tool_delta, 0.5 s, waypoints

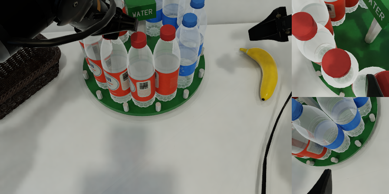R 231 336 359, -53 73 43, 83 34 44, 100. L -88 323 370, 11 81 58, 97 4 -24, 29. Camera 587, -3 84 54, 100 4 0

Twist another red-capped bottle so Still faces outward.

R500500500500500500500 L515493485522507465489
